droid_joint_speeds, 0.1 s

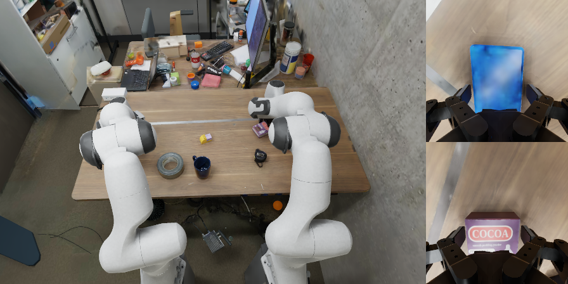R joints -2 46 -1 -92 1 137 16, 687 -290 26, -1 0 -100, -90 -43 1, 85. L joints 11 41 6 -103 -7 143 22, 622 435 20, 0 0 -100, -72 -70 0, 85. Camera -185 45 1152, 57 -2 -82, -5 -100 -1

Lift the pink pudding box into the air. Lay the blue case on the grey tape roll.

[-0.01, -0.01, 0.00, -0.01, -0.01, 0.01, 0.00, 0.47, -0.01, -0.01, 0.01, 0.01, 0.01, -0.01, -0.01, 0.47]
